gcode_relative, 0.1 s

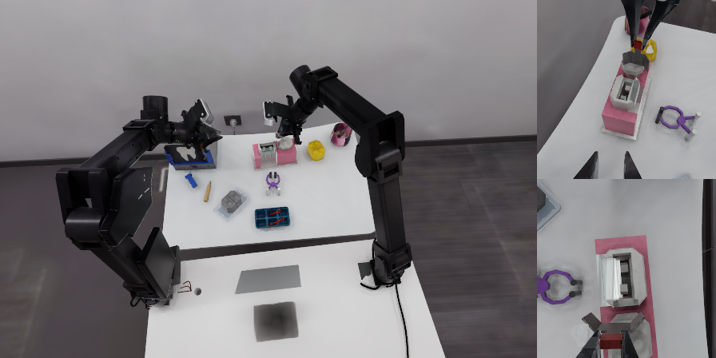R 435 -68 173, 1 49 -87, 100 0 1, 13. L 399 122 241, 27 -80 -54, -95 -32 0, 14. Camera -115 12 931, 46 -3 -89, -10 -100 -2

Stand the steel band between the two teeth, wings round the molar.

T1 G91 G1 X5.8 Y1.8 Z-0.4 A0.1 B-0.2 C0.4 S0.0
T2 G91 G1 X0.0 Y0.0 Z0.0 A0.0 B0.0 C0.0 S14.2
